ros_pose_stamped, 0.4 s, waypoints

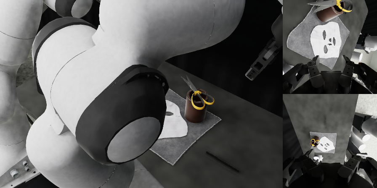R 398 -312 467, 0 33 -94, -100 0 0, 85. L 523 122 169, -43 -42 -80, -68 -44 59, 60. Camera -252 -496 941, 56 48 -68, 65 -76 0
right_pose: {position: {x: 0.3978, y: -0.3124, z: 0.4673}, orientation: {x: -0.697, y: 0.697, z: 0.119, w: 0.117}}
right_gripper: {position: 0.0850}
left_pose: {position: {x: 0.5227, y: 0.1225, z: 0.1693}, orientation: {x: 0.842, y: -0.438, z: -0.097, w: 0.300}}
left_gripper: {position: 0.0602}

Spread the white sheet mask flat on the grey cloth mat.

right_pose: {position: {x: 0.3771, y: -0.3090, z: 0.4665}, orientation: {x: -0.687, y: 0.687, z: 0.167, w: 0.165}}
left_pose: {position: {x: 0.5228, y: 0.1223, z: 0.1698}, orientation: {x: 0.842, y: -0.438, z: -0.096, w: 0.300}}
left_gripper: {position: 0.0604}
